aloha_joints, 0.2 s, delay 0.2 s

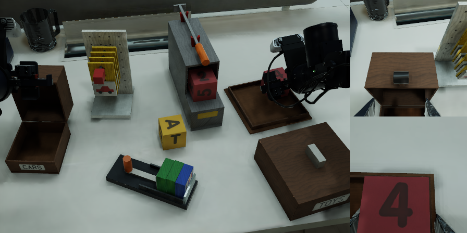R joints -1 120 84 -10 -7 -7, 547 -278 39, 66 12 -74, 17 -98 0, 64. L joints -4 93 72 -13 6 5, 481 258 183, 80 -15 -58, -18 -98 1, 45. Camera -37 54 602, 67 -10 -73, -14 -99 0
[-0.071, 1.624, 1.262, -0.226, 0.102, 0.084, 0.51, -0.011, 2.094, 1.471, -0.180, -0.118, -0.119, 0.73]

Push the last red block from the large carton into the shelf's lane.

[-0.071, 1.624, 1.262, -0.226, 0.102, 0.084, 0.51, -0.011, 2.094, 1.473, -0.180, -0.113, -0.118, 0.71]
